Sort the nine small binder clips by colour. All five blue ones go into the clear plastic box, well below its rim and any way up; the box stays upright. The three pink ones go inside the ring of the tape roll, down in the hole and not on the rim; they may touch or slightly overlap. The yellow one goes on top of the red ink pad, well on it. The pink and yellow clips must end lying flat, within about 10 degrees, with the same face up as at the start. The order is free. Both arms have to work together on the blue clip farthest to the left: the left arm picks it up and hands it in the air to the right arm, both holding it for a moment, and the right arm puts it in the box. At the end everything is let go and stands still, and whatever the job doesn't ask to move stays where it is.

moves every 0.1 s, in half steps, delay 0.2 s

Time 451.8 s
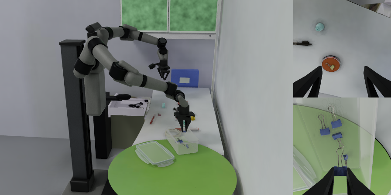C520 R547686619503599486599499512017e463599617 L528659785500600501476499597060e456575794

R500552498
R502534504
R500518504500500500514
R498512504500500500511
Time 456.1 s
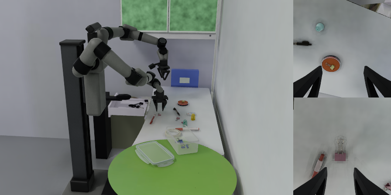C520 R519699728500600500599500517038e478618661 L528659785500600501476499597060e456575794

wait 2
R500506502502500502494
R500512502502500502494
R500516502500502500500
R502514504
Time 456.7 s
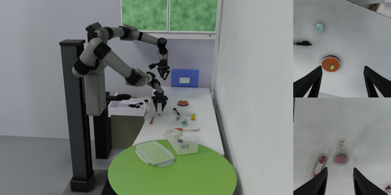C520 R519699728500600500598500518037e478618661 L528659785500600501476499597060e456575794

R501512506500504500500
R500510502
R500510500
R502512500
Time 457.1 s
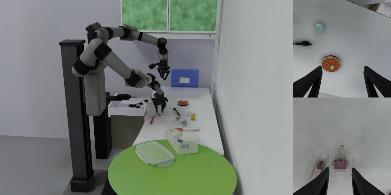C520 R519703729500600500599500516032e477621662 L528659785500600501476499597060e456575794

R500514500
R498516502
R500512502
R500506502
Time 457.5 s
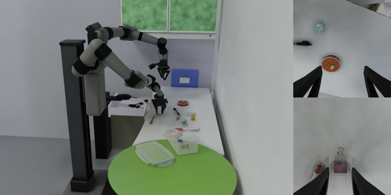C520 R519705728500600500599500515032e477622663 L528659785500600501476499597060e456575794

hold
hold
hold
hold
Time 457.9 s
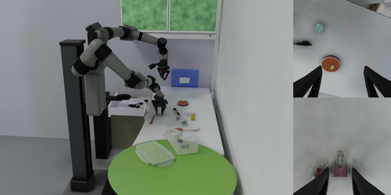C520 R519706729500600500599500515032e477623663 L528659785500600501476499597060e456575794

hold
R500500500500500500468
R500500500500500500468
R500500500500500500482
R500500500500500500484
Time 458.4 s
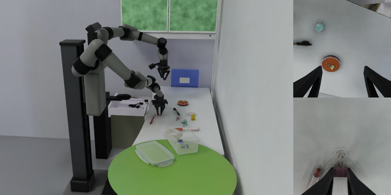C520 R519706729500600500599500515018e477623663 L528659785500600501476499597060e456575794

R500500500500500500484
R500500500500500500484
R500484500
R500468498
R504428481
R510402459
R526404417496504500490
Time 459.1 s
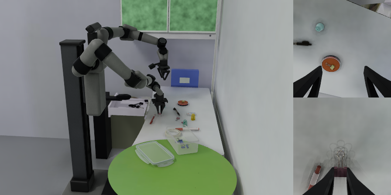C520 R519702729501600501599499517017e477620661 L528659785500600501476499597060e456575794

R535420388494504499490
R535452366492502499490
R536470362492502501490
R534486362494502501490
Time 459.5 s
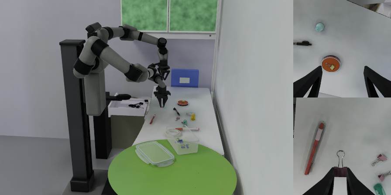C520 R524686714502600499599498517017e478608648 L528659785500600501476499597060e456575794

R534494364494502501490
R534506364
R537512366494502501490
R537526366494504499490
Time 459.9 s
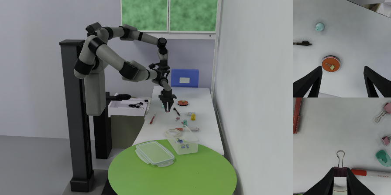C520 R531684688502600495598499518017e473602633 L528659785500600501476499597060e456575794

R533538370494504499490
R524554403
R513566430496502500490
R505554469
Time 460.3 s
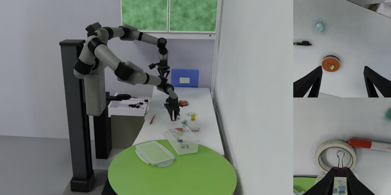C520 R538690664503600491599499517017e468601625 L528659785500600501476499597060e456575794

R502536496
R503516508
R504506504
R504500500
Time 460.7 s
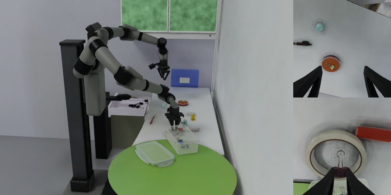C520 R538700657501599489599500517017e468606624 L528659785500600501476499597060e456575794

R504498500
hold
R504498502
hold
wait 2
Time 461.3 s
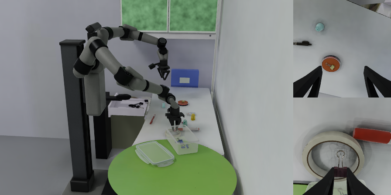C520 R539700657502599490599500517017e468607625 L528659785500600501476499597060e456575794

hold
R498506500
R496512500
R496516500
R496510500
R500506500
hold
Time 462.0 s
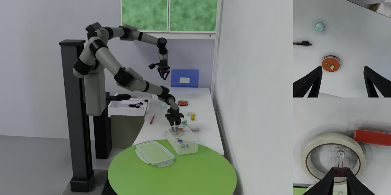C520 R539702657502599490599499516017e468608625 L528659785500600501476499597060e456575794

R502506500
R502508502
R506508503
R510508503
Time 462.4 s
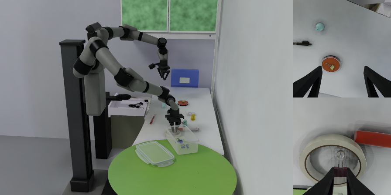C520 R539703657502599490599500517017e468608626 L528659785500600501476499597060e456575794

R510504503
R506506503
R504508502
R502506502
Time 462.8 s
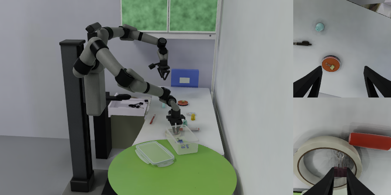C520 R541704657503599490599499517017e469610627 L528659785500600501476499597060e456575794

hold
hold
hold
hold
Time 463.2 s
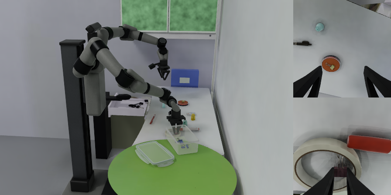C520 R541705658502599490599499517017e470610628 L528659785500600501476499597060e456575794

R500498500500500500514
R500498500500500500508
R500498500500500500507
hold
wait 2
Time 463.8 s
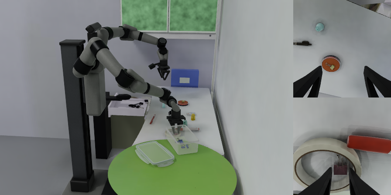C520 R541705658502599490599499517024e469610628 L528659785500600501476499597060e456575794

R498488498
R498474496
R500460498
R500454498
R500436522504510502500
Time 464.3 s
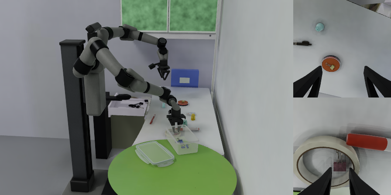C520 R541702658503599490598499518024e469609627 L528659785500600501476499597060e456575794

R503418546506518501500
R510428579510526501515
R519446605514532501515
R513480623518534502510
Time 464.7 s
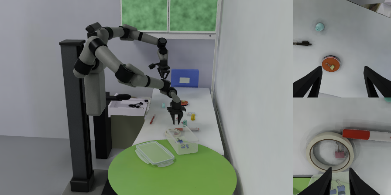C520 R542690662502600492600499508027e470604627 L528659785500600501476499597060e456575794

R507502624518534502500
R506520616516536502500
R510524620516536500500
R510530622516534498500
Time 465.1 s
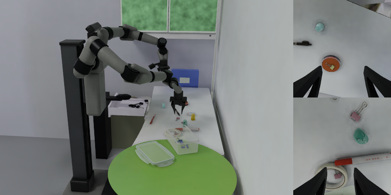C520 R546684684503600503599498484038e476607639 L528659785500600501476499597060e456575794

R508536620516534496500
R502548598514528499500
R500554576510520499500
R496548543504512500500
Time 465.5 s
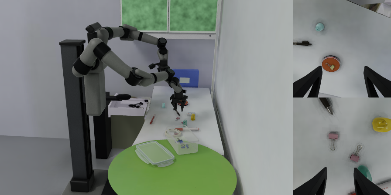C520 R550689706507599513592499460038e479617656 L528659785500600501476499597060e456575794

R496538521502506500500
R499522506
R500514502
R500506502
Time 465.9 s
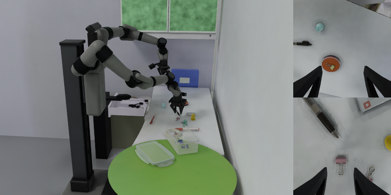C520 R550697714509598516588500453038e479623665 L528659785500600501476499597060e456575794

hold
hold
hold
R500508500500498500500
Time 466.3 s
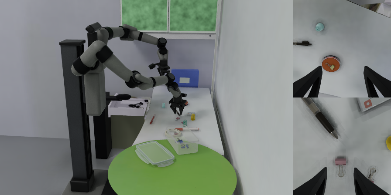C520 R550698714509598516588500453038e479624665 L528659785500600501476499597060e456575794

R500514500500496500500
R498516500
R496518500500496502500
R496516502500494500500
R494514503
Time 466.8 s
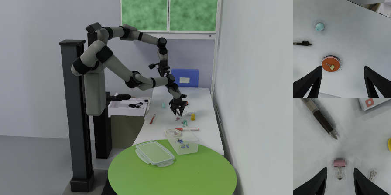C520 R550701714509598516589499454038e478624666 L528659785500600501476499597060e456575794

R494516501
R498518500
R500520498
R498516502
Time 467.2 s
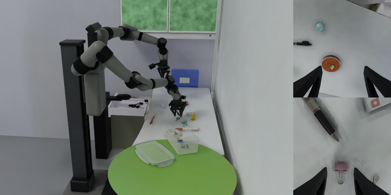C520 R550703714508598516590500456038e478625666 L528659785500600501476499597060e456575794

R500510502
R500504502
hold
hold
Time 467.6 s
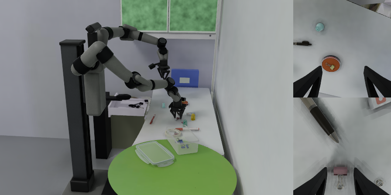C520 R550706714508598516590500456038e478625667 L528659785500600501476499597060e456575794

hold
R500502500500498500462
R500502500500498500462
R498502500500500502476
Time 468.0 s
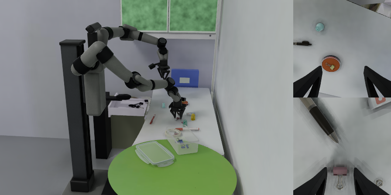C520 R550706714508598516590499456032e478625667 L528659785500600501476499597060e456575794

R498500500500500502484
R498500498500500500484
R498500498500500500484
R500482498
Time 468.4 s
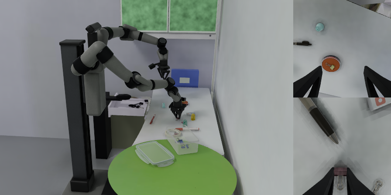C520 R550706714508598516590499457017e478625667 L528659785500600501476499597060e456575794

R498464500
R494426482500494502490
R495394466500488500490
R490400425498480498490
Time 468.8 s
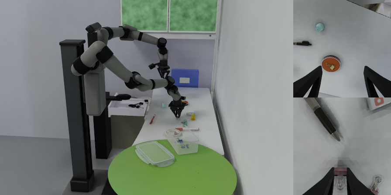C520 R549702714507598517591500458017e478624664 L528659785500600501476499597060e456575794

R483422397498474498490
R475462374496470500490
R472484368496466500490
R467502373498464500490
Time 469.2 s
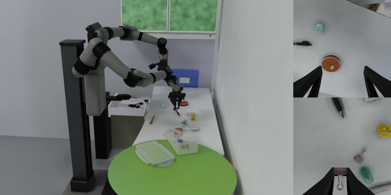C520 R546684702506598518596499474017e477615645 L528659785500600501476499597060e456575794

R467512377500464502490
R468528381498466502490
R466540385498468502490
R473558414498474500490
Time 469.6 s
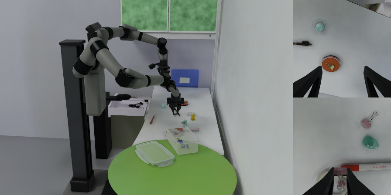C520 R541685678501598519600499499017e468609625 L528659785500600501476499597060e456575794

R478572438498482502490
R485564471500492502490
R491544491
R498522500
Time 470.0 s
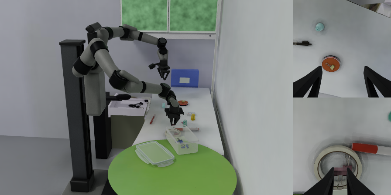C520 R536696663497598517599500516017e462610617 L528659785500600501476499597060e456575794

R502510504
R502504504
hold
hold
